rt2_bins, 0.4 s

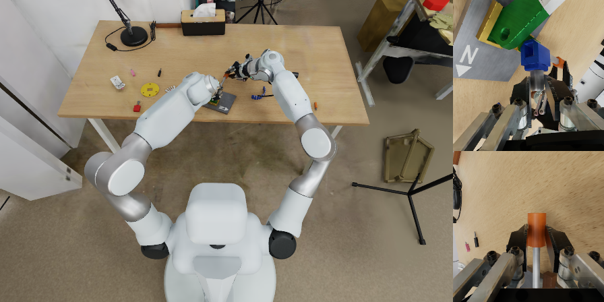R 733 -30 45, 51 55 -66, -26 -63 -73, 20. L 604 4 88, 67 -24 -70, 74 34 59, 15. Camera -131 -18 877, 48 -1 -88, 0 -100 1

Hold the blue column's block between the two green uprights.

0 128 128 128 128 128 128 235 128 132 128 128 128 128 255
